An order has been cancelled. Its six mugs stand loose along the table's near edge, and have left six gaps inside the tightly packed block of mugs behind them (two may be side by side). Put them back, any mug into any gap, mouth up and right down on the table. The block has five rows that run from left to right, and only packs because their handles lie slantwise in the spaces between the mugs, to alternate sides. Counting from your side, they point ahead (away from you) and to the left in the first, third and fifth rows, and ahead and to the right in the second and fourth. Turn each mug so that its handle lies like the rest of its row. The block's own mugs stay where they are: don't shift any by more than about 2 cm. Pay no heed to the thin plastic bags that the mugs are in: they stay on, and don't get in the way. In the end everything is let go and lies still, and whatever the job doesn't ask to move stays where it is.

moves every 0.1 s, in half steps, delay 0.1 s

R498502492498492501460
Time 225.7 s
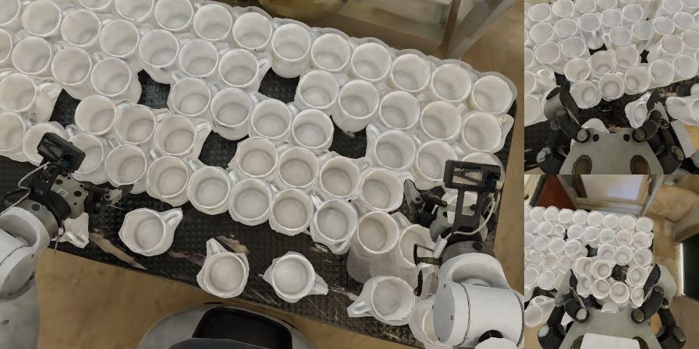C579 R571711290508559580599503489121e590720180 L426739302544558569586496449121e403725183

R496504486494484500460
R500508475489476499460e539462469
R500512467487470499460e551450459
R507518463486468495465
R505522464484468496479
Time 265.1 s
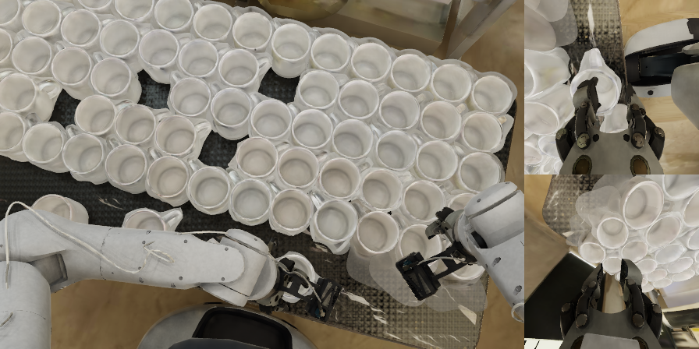C579 R578737268500600501448500585030e578615214 L512765243538591482459499409045e409709259

L499514498
L500514500e500494506
L499512498e502494506
L499508502
L499504502
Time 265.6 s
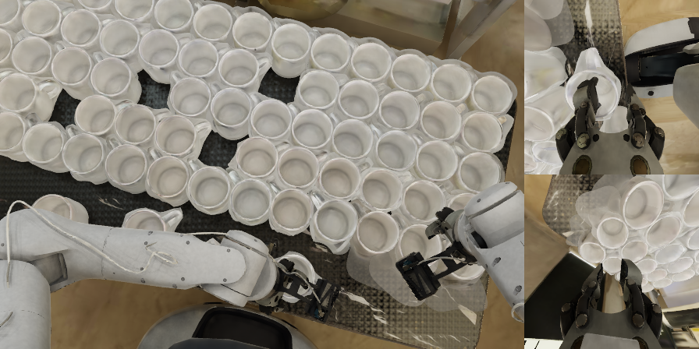C579 R578737268500600501448500585030e578615214 L512768243538590481459499409045e409709260

hold
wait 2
L500502500500502500494
L500502500500502500494
L500500500500500500488
L500500500500500500488
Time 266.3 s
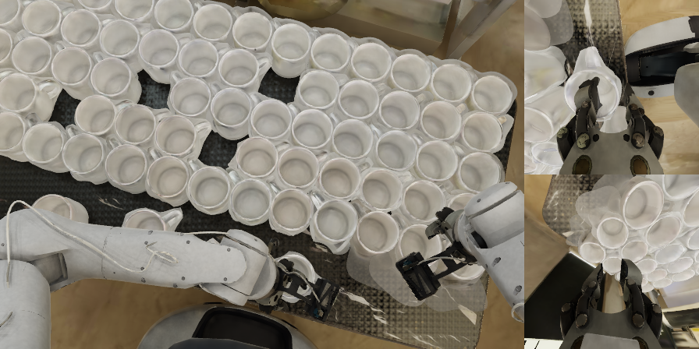C579 R578737268500600501448500585030e578615214 L512769243538591481458499409039e409709260

L500500500500500500488
L500500500500500500488
L500500500500500500488
L500500500500500500488
L500500500500500500489
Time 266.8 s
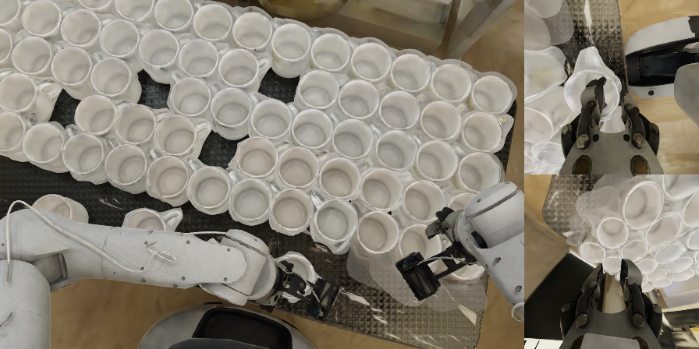C579 R578737268500600501448500585030e578615214 L512769243538591481458499409019e409709260

L500500500500500500490
L500500500500500500494
L500480500500500500494
L500460500500500500494
L506422500501500498504
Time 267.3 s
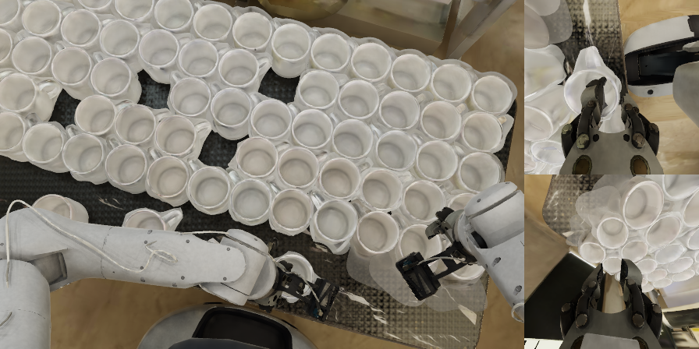C579 R578737268500600501448500585030e578615214 L511767243537591481458498409019e409708261

L506398500
L506388523500496494500
L506390546500490494500e494440541
L503420567502486493500e486438539
L502444572504486493500
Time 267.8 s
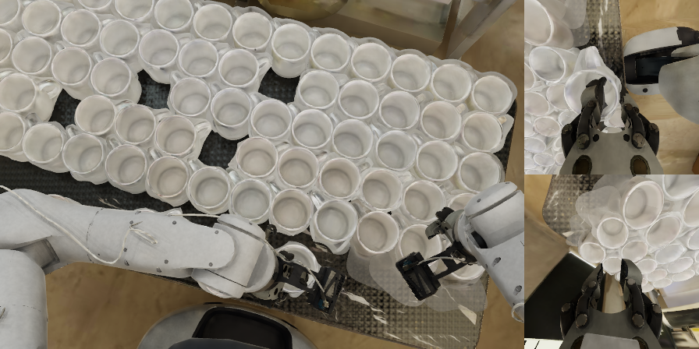C579 R578737268500600501448500585030e578615214 L511745248540590482463497407019e408700267

L498462571501484496500
L502474547501488496500
L501486551501488496500e484470510
L500492562498484494500e482470509
L497496583501480496500
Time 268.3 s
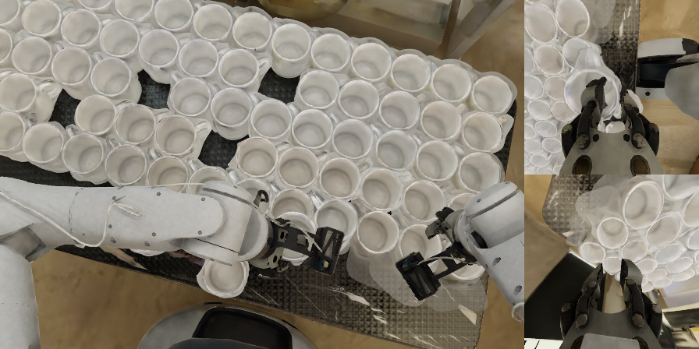C579 R578737268500600501448500585030e578615214 L511738262545588487474499403019e405693270

L500496554501486496500
L501494551501488496500
L500494564500484494500
L498496579500480494500
L500496554501488496500
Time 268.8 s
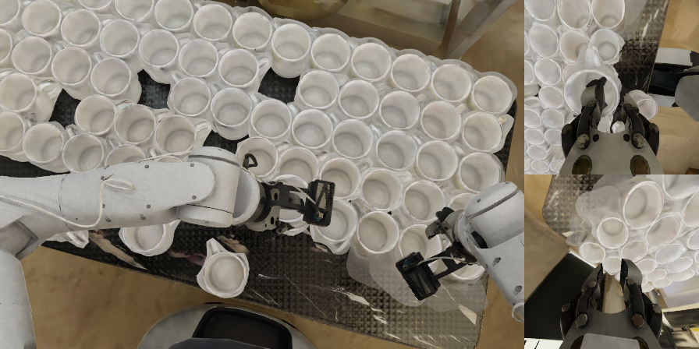C579 R578737268500600501448500585030e578615214 L511738279550587494488500401019e402690270

L501496551499488496500
L502496564500484494500
L500494577500480494500
L501494551500488494500
L502494553500488494500
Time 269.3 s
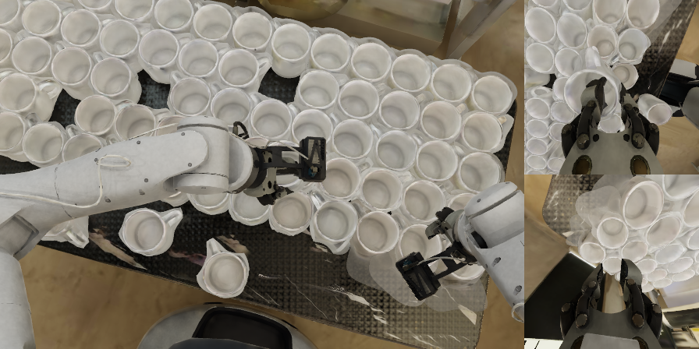C579 R578737268500600501448500585030e578615214 L510738294553585500501500400019e401690270

L502494564500484494500
L500494579502480493500
L504492553503488495500
L503492551501488496500
L504492563500484494500e517512502
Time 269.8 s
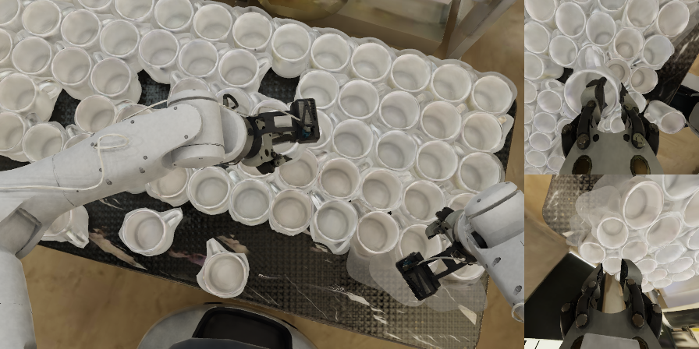C579 R578737268500600501448500585030e578615214 L509738308556583508514500401019e402690270

L502492578502482493500e521514501
L503494549501488496500
L505496548500488494500
L506496562502484493500
L501496574502482493500
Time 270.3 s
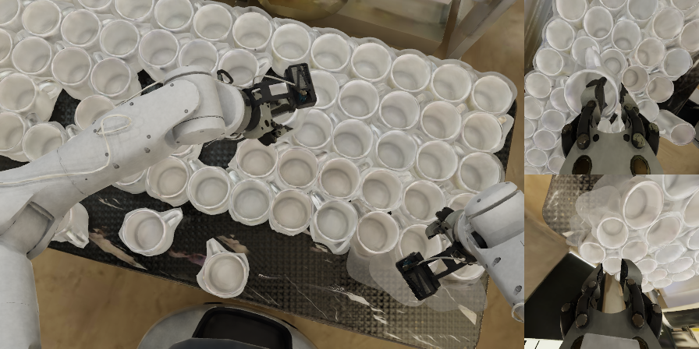C579 R578737268500600501448500585030e578615214 L509739324557581516527500404019e406692271

L503494551503488495500
L503494543503490495500
L507494542503490495500
L505494542501490496500
L505494534501492496500
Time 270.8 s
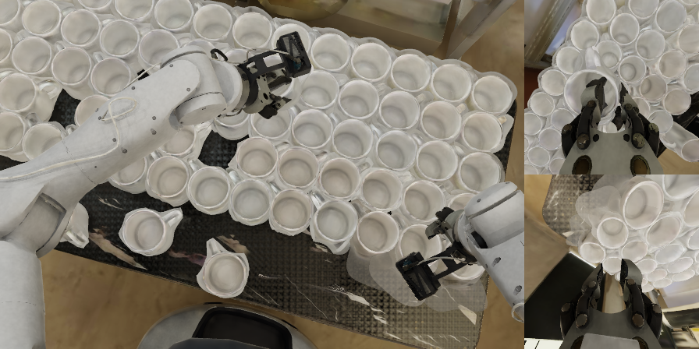C579 R578737268500600501448500585030e578615214 L508739336557579524537501407019e410692272

L505494528501494498500
L506494521501496498500
L507492517501496498500
L506492513
L506490509
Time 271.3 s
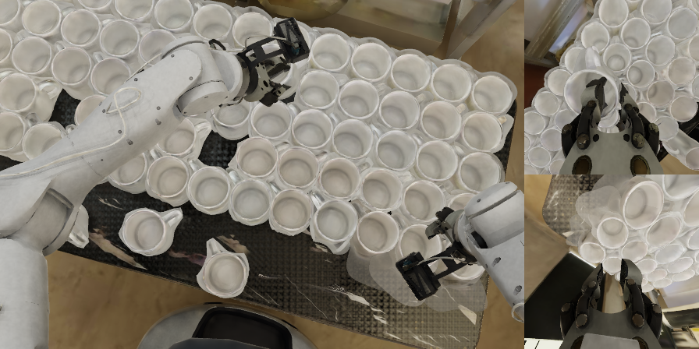C579 R578737268500600501448500585030e578615214 L508740342557578527542501409019e413691273

L507492511503498497500e508508498
L507494513e508508498
L507498511499498496500
L506496507
L507492502
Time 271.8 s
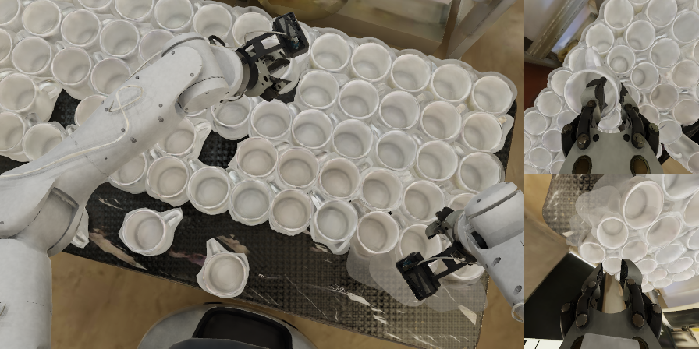C579 R578737268500600501448500585030e578615214 L508740345556578528544501410019e414692273

L508490500
L508490500
L508490500
L508490500
L504494501
L502496499
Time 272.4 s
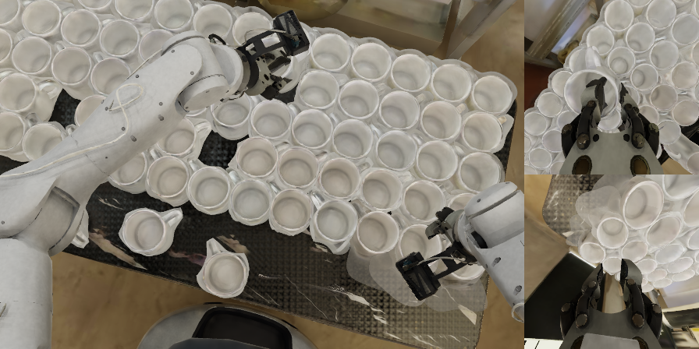C579 R578737268500600501448500585030e578615214 L508739345557577528544501410019e415692273

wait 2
L501512498
L503524497501498502500
L501530496
L499526496
L493520496
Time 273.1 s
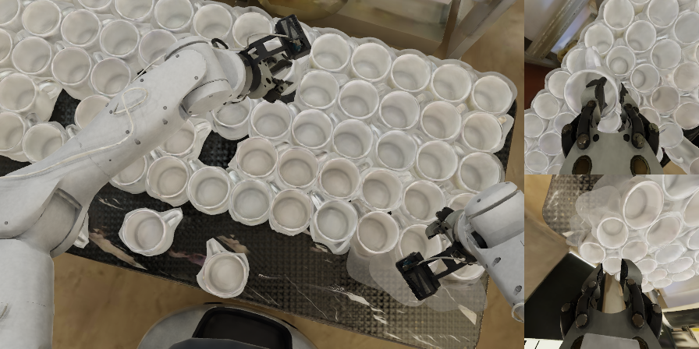C579 R578737268500600501448500585030e578615214 L509742345557577529544501410019e415693272

L488518493
L485518491
L484518494
L495522497497500505500
L503524503494500510500
